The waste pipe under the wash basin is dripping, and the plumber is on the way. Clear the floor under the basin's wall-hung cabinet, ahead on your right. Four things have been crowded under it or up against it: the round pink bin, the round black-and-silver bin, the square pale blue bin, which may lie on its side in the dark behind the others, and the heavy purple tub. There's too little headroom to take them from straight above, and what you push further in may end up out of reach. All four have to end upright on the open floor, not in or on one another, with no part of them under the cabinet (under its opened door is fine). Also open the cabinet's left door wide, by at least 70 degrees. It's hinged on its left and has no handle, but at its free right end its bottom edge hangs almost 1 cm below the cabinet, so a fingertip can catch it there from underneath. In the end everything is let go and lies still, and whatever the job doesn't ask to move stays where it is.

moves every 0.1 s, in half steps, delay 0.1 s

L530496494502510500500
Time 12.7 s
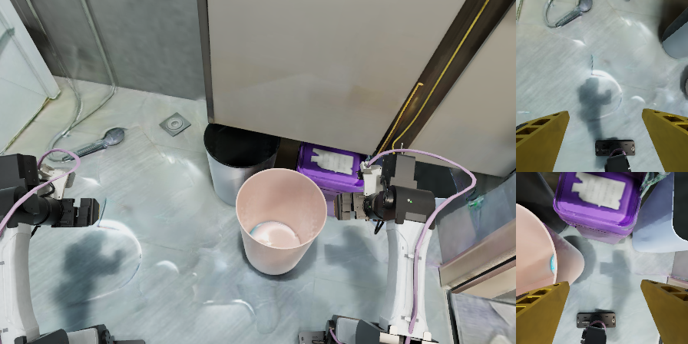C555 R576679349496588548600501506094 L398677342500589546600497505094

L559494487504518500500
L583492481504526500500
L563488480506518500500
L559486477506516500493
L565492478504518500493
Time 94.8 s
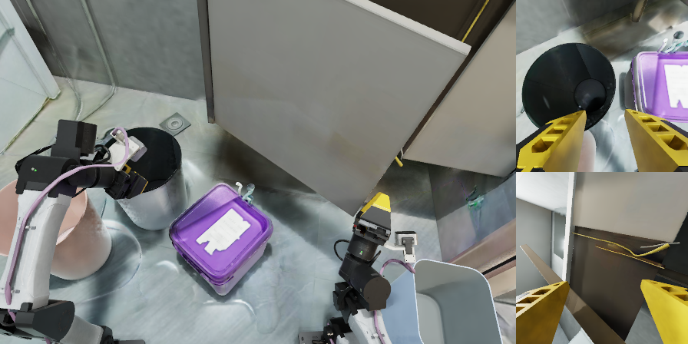C555 R575646342532436570535576555095 L434666362539577551579500439050

R497530514476490495500
R495526514478488495500
R500518506482490497500
R498512502486490497500
R496510504486490497500
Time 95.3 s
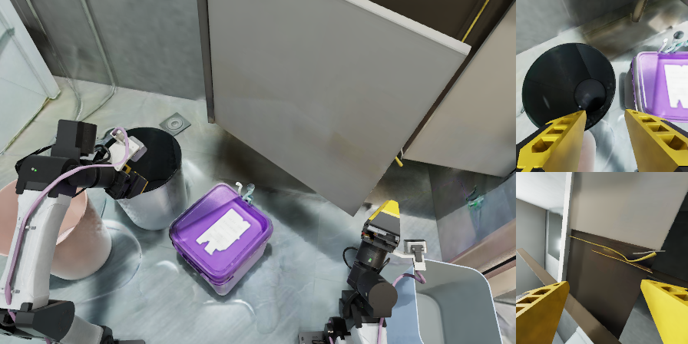C555 R579649340532440573535579549095 L434666362539577551579500439050

R498506502488490497500
R498502498490490499500
R494496498492490500500
R488494499494490500500
R486494503496490498500
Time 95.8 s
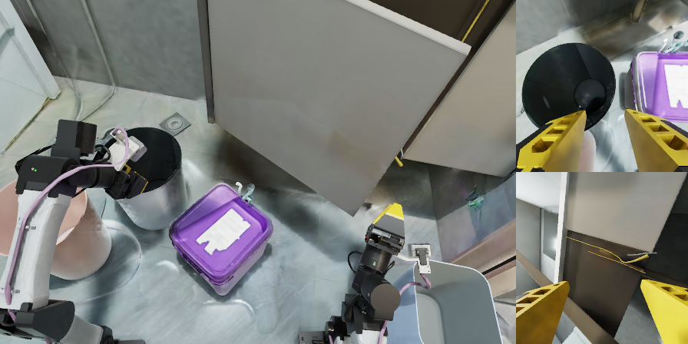C555 R581651339533443576535582546095 L434666362539577551579500439050

R488494503496490498500
R488494501496492498500
R488494501496492498500
R488492499498492498500
R488490499498492498500
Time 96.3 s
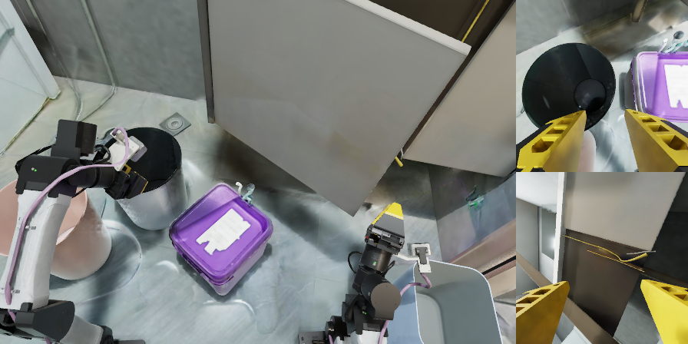C555 R581651339532444577535582545095 L434666362539577551579500439050

R488490499498492498500
R490490499498494498500
R490490497498494498500
R490490497498494498500
R490490497500494498500
R490490497500494498500
R497490520492484500490
R501490544484474501490
R506492570476462503484
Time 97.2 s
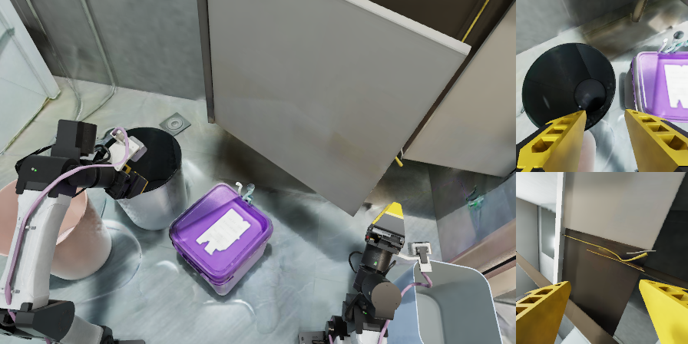C555 R582651340531445577534582545088 L434666362539577551579500439050

R495502590468450504489
R481508595466440506485
R469506592466436506490
R453500585470434504490
R443496581472436502495
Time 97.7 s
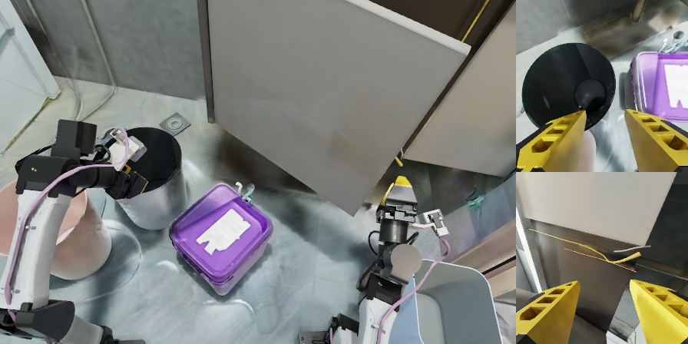C555 R586651357515462591523591534064 L434666362539577551579500439050

R428496574476436501500
R422494570478438499500
R435496542484454499500
R430488528486458497500
R425488520486460497500
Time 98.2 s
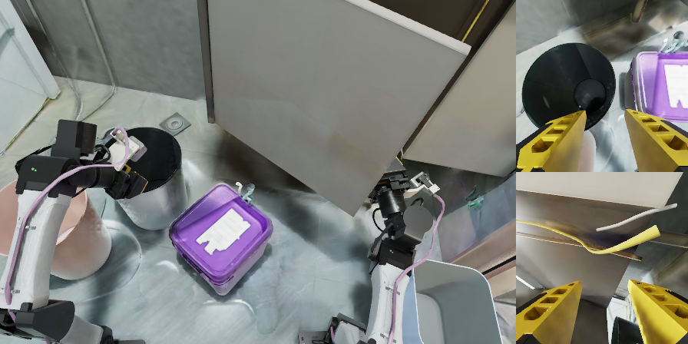C555 R578654371485477596512596525061 L434666362539577551579500439050

R423488510488464497500
R430496496488472495500
R435500482488478495500
R435494474490480493500
R430484464494478494500
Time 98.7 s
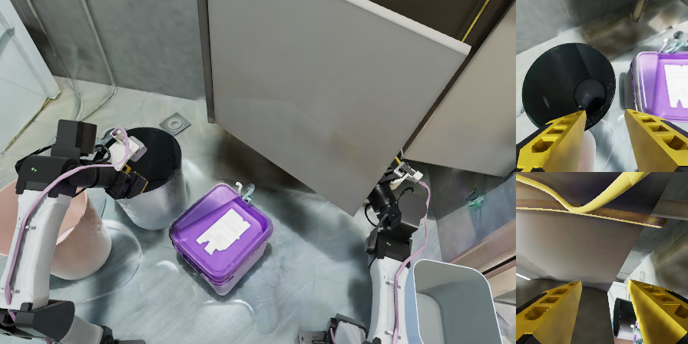C555 R566655373468484593508598519061 L434666362539577551579500439050

R426482460494476492500
R420486455492474492500
R417488451492474492500
R413492447492472492500
R409490445492472492500
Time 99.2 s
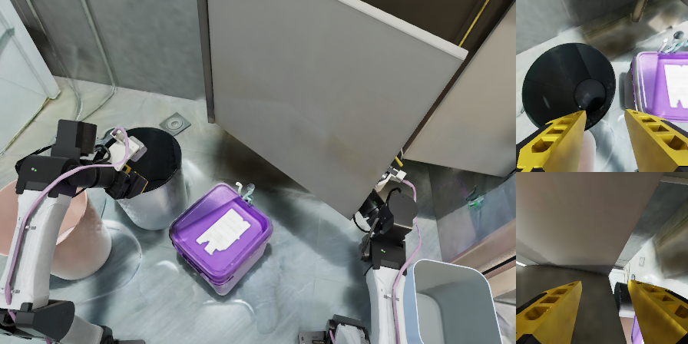C555 R553654366455489588508598516061 L434666362539577551579500439050

R432490456494480492500
R432490458494482492500
R430494460494484494500
R432492462496486494500
R430490458498486494500
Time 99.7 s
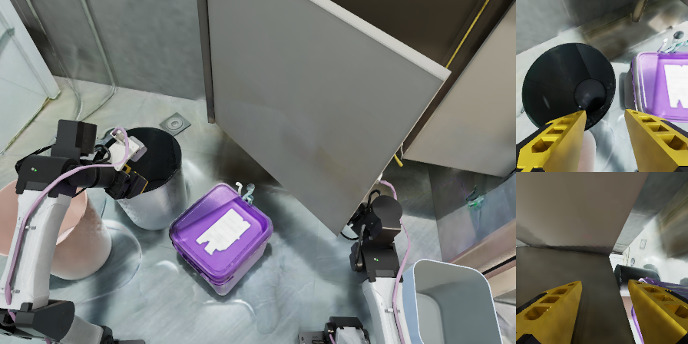C555 R537654358441494580508599513061 L434666362539577551579500439050

R432486458500488494500
R438484460500488494500
R436484460502490494500
R434482460502492494500
R444484467502496496500
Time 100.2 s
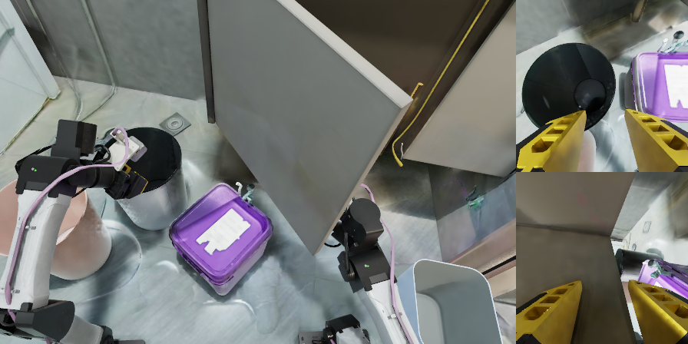C555 R522655351431498573509599512061 L434666362539577551579500439050

R442484467502496496500
R442484471502500496500
R449486477
R445486477504500496500
R441488477
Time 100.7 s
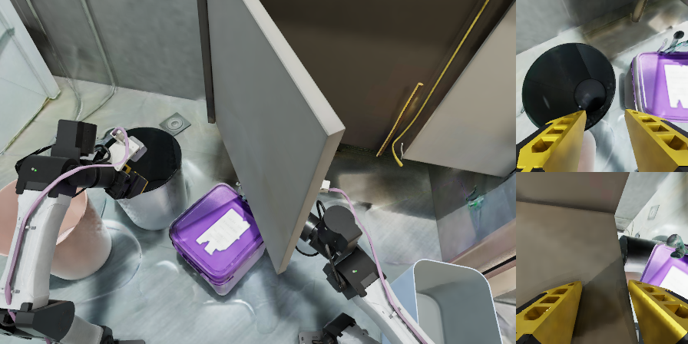C555 R507655343426499568509599511061 L434666362539577551579500439050

R445482477506502498500
R439478475506500500500
R439476475506500502500
R443470477508502502500
R465470484508502504500
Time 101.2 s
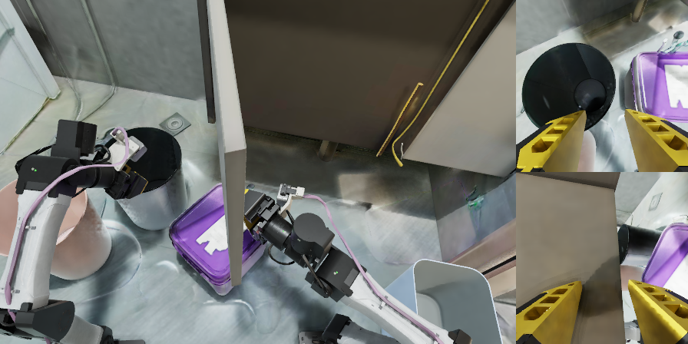C555 R495657339425502566512599510061 L434666362539577551579500439050

R473468486508502504500
R477466489508502504500
R473464486508500504500
R475468487508500504500
R483470489508500504500
